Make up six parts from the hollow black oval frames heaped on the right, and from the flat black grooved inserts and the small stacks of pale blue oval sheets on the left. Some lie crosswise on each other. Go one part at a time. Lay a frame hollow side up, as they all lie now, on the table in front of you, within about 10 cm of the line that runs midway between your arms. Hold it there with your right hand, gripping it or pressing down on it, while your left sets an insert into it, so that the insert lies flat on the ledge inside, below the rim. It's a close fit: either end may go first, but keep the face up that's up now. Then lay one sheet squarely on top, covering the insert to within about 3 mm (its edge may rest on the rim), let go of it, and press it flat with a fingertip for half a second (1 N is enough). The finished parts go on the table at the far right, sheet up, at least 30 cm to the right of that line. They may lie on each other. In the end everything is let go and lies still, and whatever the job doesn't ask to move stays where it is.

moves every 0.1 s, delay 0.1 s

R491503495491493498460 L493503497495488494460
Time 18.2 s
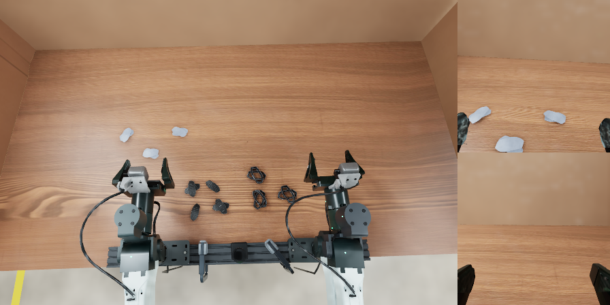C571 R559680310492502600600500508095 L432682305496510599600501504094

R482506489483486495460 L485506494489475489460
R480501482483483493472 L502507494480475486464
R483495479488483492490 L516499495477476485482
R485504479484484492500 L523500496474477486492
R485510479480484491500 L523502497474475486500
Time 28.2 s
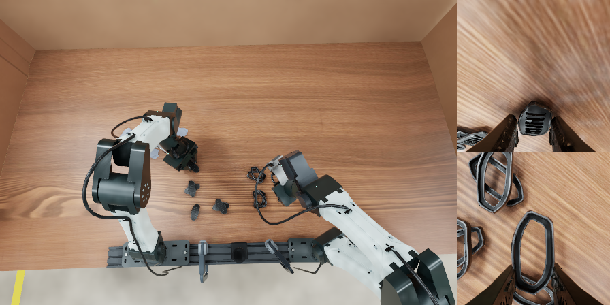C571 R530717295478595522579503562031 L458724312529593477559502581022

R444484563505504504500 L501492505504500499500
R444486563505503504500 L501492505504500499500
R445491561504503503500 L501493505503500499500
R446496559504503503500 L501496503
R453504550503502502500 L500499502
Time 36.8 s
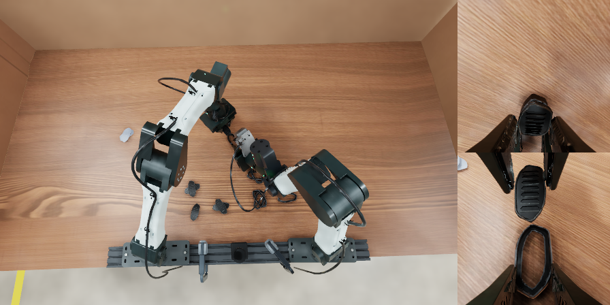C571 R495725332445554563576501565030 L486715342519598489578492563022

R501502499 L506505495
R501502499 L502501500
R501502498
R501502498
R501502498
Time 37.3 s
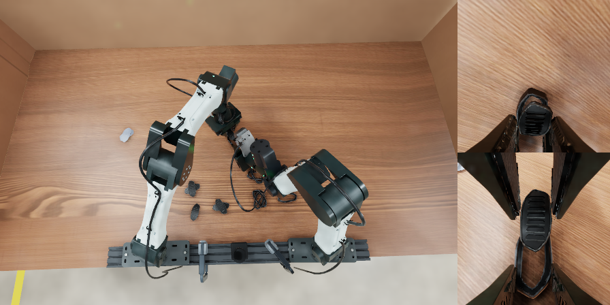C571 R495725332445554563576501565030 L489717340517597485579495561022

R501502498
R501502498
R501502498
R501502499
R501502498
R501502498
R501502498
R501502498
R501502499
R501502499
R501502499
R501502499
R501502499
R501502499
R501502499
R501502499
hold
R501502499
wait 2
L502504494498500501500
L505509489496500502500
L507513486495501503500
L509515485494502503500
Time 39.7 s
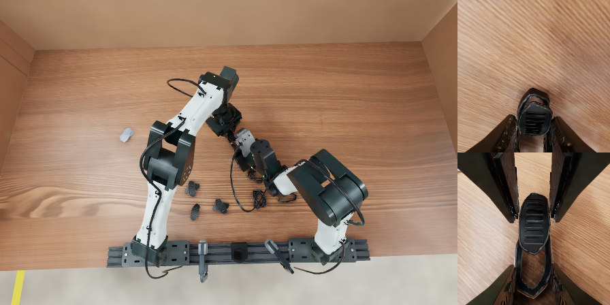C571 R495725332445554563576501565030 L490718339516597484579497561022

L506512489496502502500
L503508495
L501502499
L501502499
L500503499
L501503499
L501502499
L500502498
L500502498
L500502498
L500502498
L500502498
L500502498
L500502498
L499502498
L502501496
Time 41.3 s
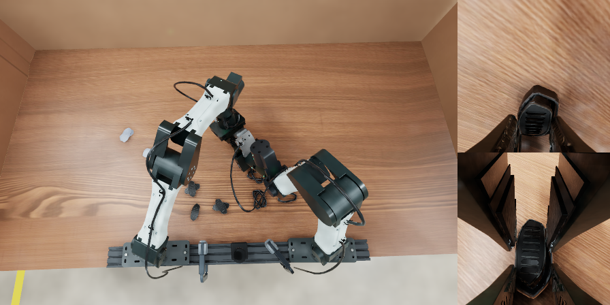C571 R495725332445554563576501565030 L491722336514597479580501560022

L505501494499502500500
L504498495
L503498496
L502498497
L502498497
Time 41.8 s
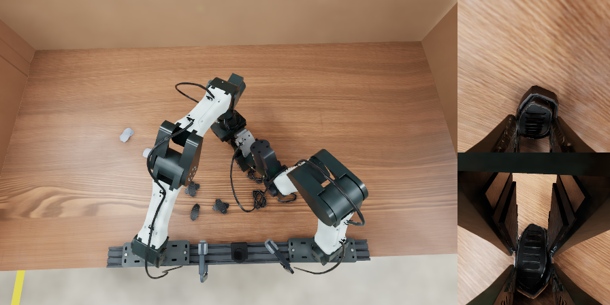C571 R495725332445554563576501566030 L492722335513597479580502559022

L502498497
L502498497
L502498498
L502498498
L504497496
L506497495
L506497495
L505497495
L505497495
L505497495
L505497495
L505497495
L505497495
L505497495
L505497495
L505497495
L505497495
L505497495
L505497495
L505497495
L505497495
L505497495
L505497495499501499514
L505497495499501499509
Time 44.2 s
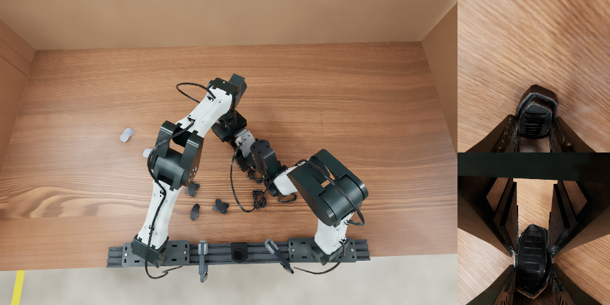C571 R495725332444554563576501566030 L492722335512597480581503559024

L505497496
L507497498500501497500
L506497499500501497500
L506496499500501497500
L506496500500501497500
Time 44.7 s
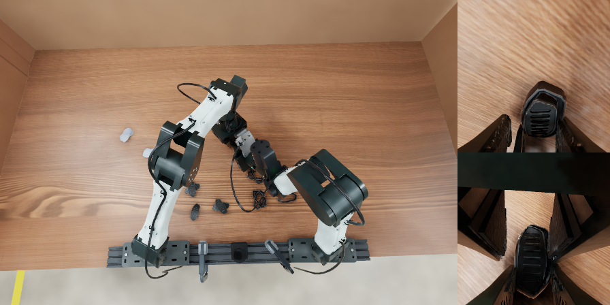C571 R496725332445554564576501565030 L492722334510597478581505558031

L505496500500501497500
L505496500
L505496500
L504497500
L504497501
L503497501
L503497501
L503497501
L499492503501499498500
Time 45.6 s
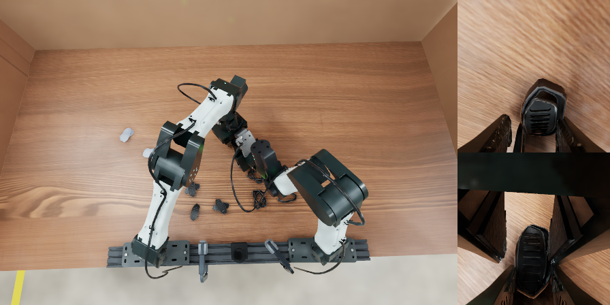C571 R496725332445554564576501565030 L492722333511597478581504558031

L495487505502497498500
L495488505502497498500
L495488505502498498500
L495488505503498499500
L494489505503498500500
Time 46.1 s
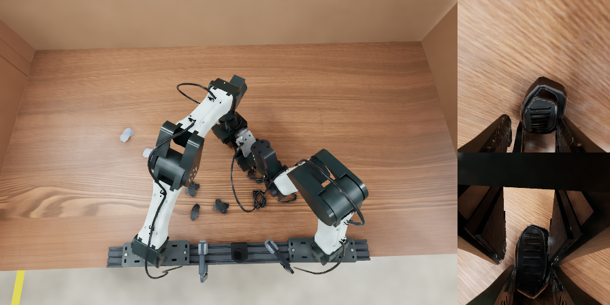C571 R496725332445554564576501565030 L493722333513596477581503558031

R498501499 L494489505503498500500
L494489505503498500500
L493491506503498501500
L492496505502499502500
L492500502501499503500
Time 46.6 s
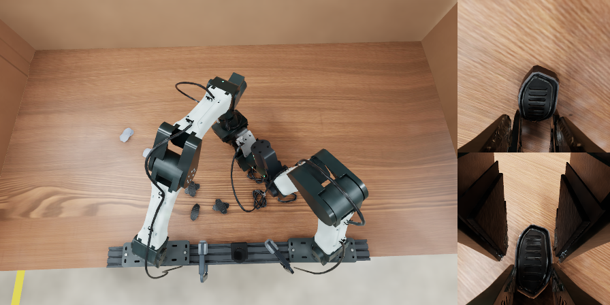C571 R496725333445554564576500565030 L494719334516596479581499559031

L493502501500499504500
L493503501500499504500
L493503502501499503500
L494503502
L495502500
L495502501
L497502500
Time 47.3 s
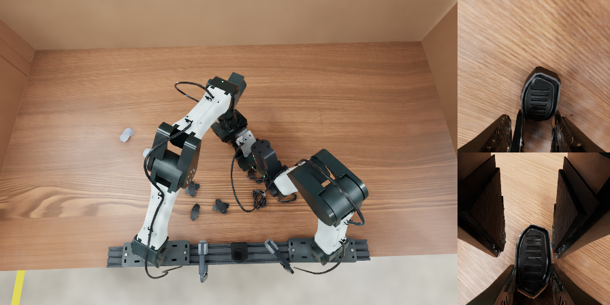C571 R496725333445554564576500565030 L493719334515597480581500559031

L498501500
hold
hold
hold
L500492502502501499500
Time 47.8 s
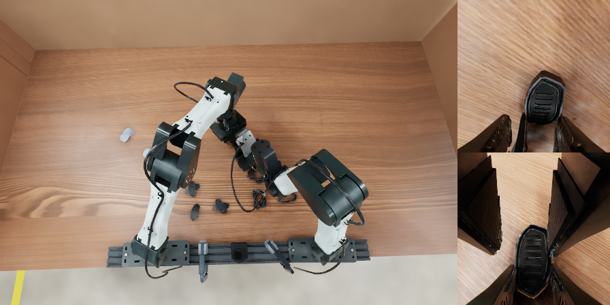C571 R496725333445554564576500565030 L492719334514597480580501559031

L499484504504501498500
L489479507503499498500
L480479509502497498500
L460489512500490498509
L446497512498485498509
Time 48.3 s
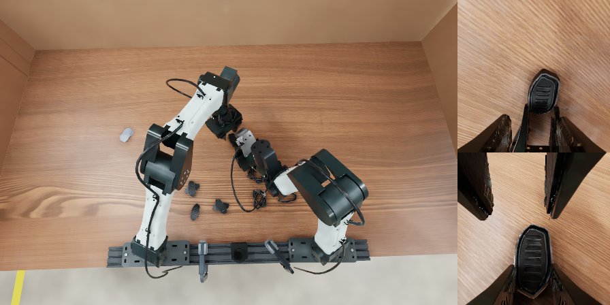C571 R496725333445554564576500565030 L488713337517597484577497563033

L437504510496482498500
L437508511497480497500
L441509510497480496500
L443508510498480496500
L453509509499482496500
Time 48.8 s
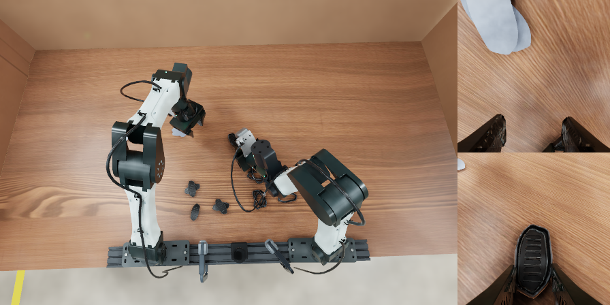C571 R496725333445554564576500565030 L459715341521597486556500583039

L461511508499485496500
L477512504499490496500
L487515503499493496500
L498514499498496497500
L503511498497498497500
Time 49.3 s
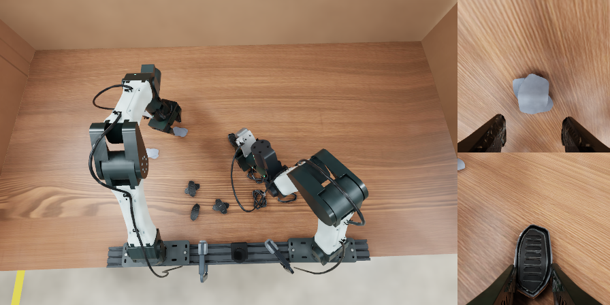C571 R496725333445554564576500565030 L444717344524597493540497592039

L505509498497500497500
L505509499497500497500
L505509499497500497500
L505509499498500497500
L504509499498500498500
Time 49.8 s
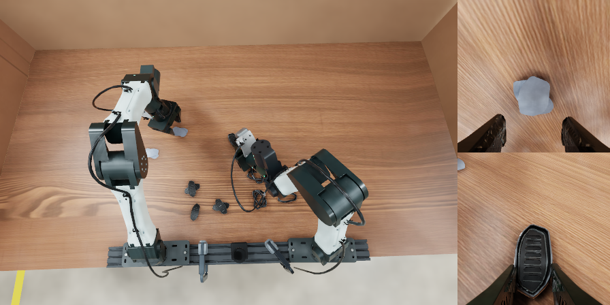C571 R496725333445554564576500565030 L444718344525597493538497592039

L503508499
L502507499
L502504500
hold
hold
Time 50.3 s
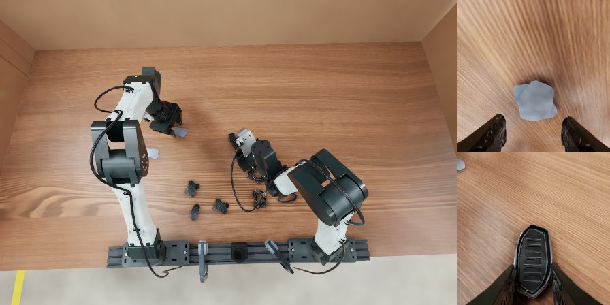C571 R496725333445554564576500565030 L444720343527596490538499592039

hold
L499503502500499500500
L498507503499498500500
L499510502
L499510502498499500500
L499506502
L499504503
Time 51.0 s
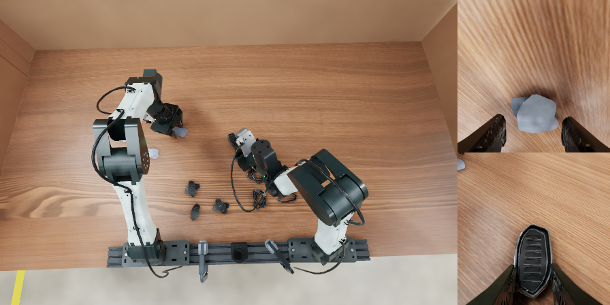C571 R496725333445554564576500565030 L444723343527596489537501593039

L499500504
L499498504
L499498504
L499498504
L499498504
L499498504
L499499502
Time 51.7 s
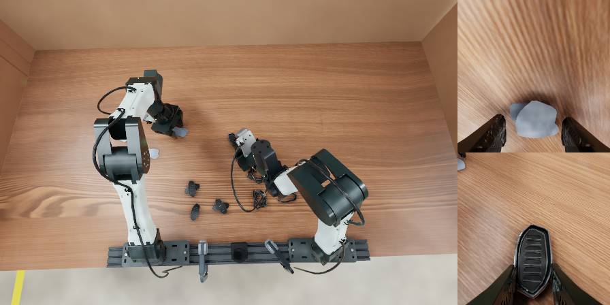C571 R496725333445554564576500565030 L444724344527596488537501593039

hold
hold
hold
L500500500499500500482
L500500500499500500482
L500500500500500500491
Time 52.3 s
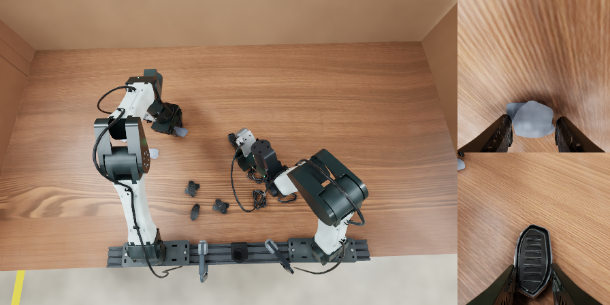C571 R496725333445554564576500565030 L444724345527596489537500593027

hold
L499500498
L499500497
L499500498499500500506
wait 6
L500489501503500500500
L500477503506500500500
L500473502507500500500
L501468501508501500500
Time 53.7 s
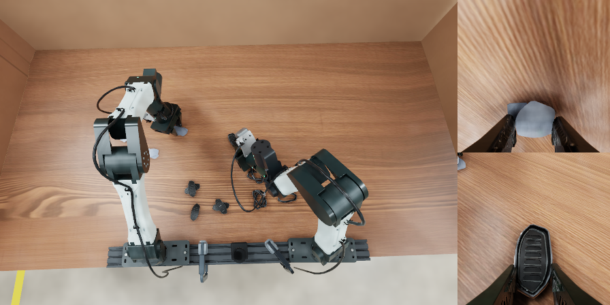C571 R496725333445554564576500565030 L444723345527596490537500593025

L514474498507506500500
L528482495505512500500
L552488490504522500500
L573489486505530500500
L582489486505533500500
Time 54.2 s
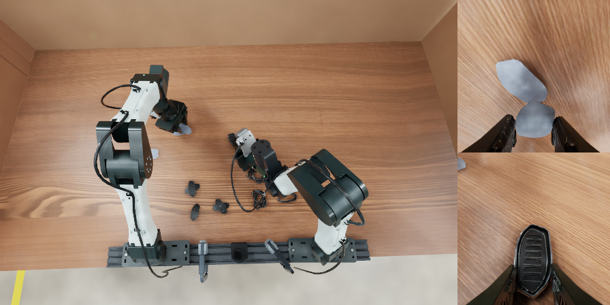C571 R496725333445554564576500565030 L453718344526596491547496588025

L582489488506533500500
L570490499507526499500
L559497506506520499500
L542509498500514501500
L530515491497511502500
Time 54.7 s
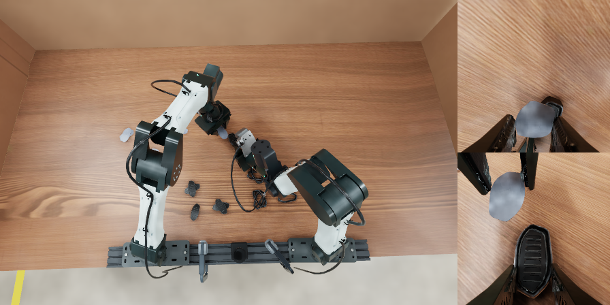C571 R496725333445554564576500565030 L484716341523596486576492565025

L521513490497509503500
L516508494498507502500
L512503498500505501500
L507500501502504501500
L505500501502503501500
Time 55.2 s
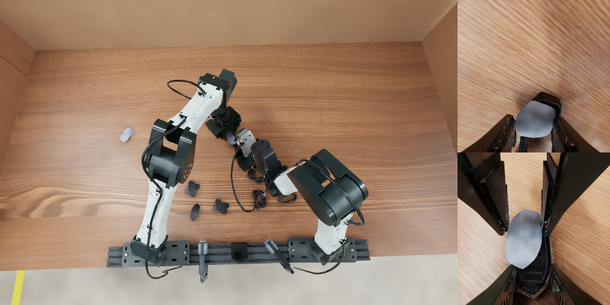C571 R496725333445554564576500565030 L489721338519596478580497560025

L505500501502503501500
L505499501502503500500
L505499501502503500500
L504500501501503500500
L503500501
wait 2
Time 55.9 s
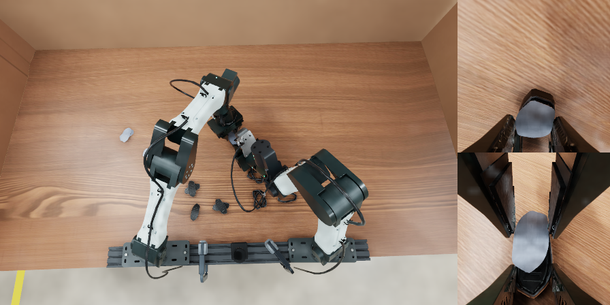C571 R496725333445554564576500565030 L491721338519596479582496558025

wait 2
L503501498499498501500
L506502496497496502500
L507502495497496502500
L507503494498497502500
L504503496499498501500
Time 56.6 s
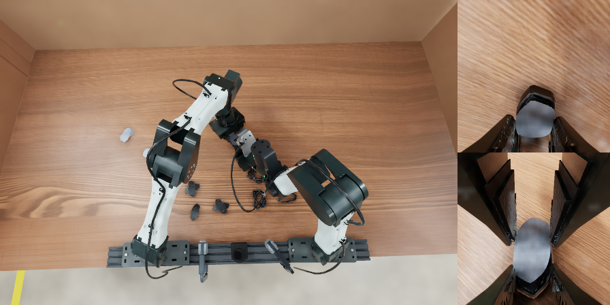C571 R496725333445554564576500565030 L492721337518596477582499558025

L502503498499498501500
L500503499499497501500
L500503499499497501500
hold
hold
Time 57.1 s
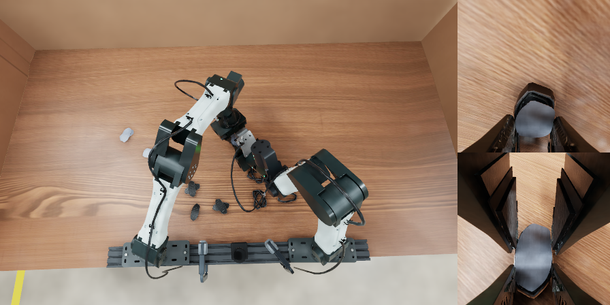C571 R496725333445554564576500565030 L493722336517596477582499558025

hold
L500501499499498501514
L500501499499499500505
hold
hold
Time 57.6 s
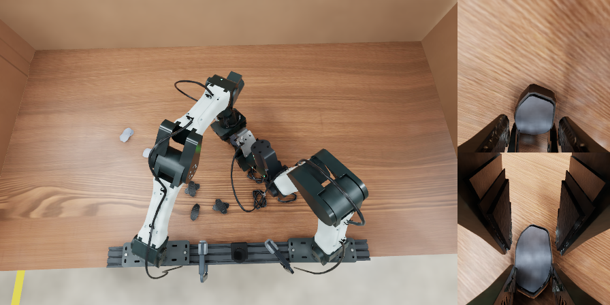C571 R496725333445554564576500565030 L493722336517596476580500559032

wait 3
L500494501502500500500
L499488501
L501486504504500499500
L503484508505500498500
L508484511506501497500
L513485514507501497500
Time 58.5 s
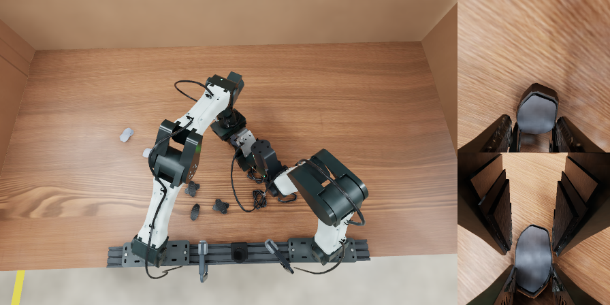C571 R496725333445554564576500565030 L493722336517596476580500559030

L513490510505502497500
L510497504503502499500
L505505500
L502509500499501501500
L501510500
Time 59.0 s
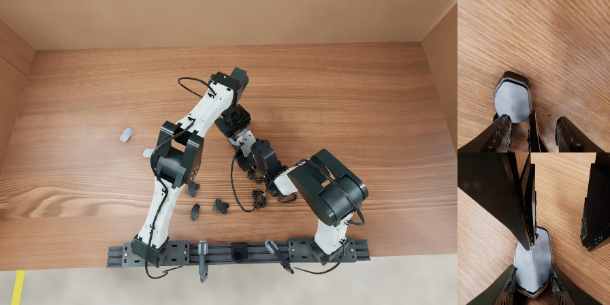C571 R496725333445554564576500565030 L497719338519596480582496558030

L501510501
L501507502500500500500
L501505501
L501505501
L501503502
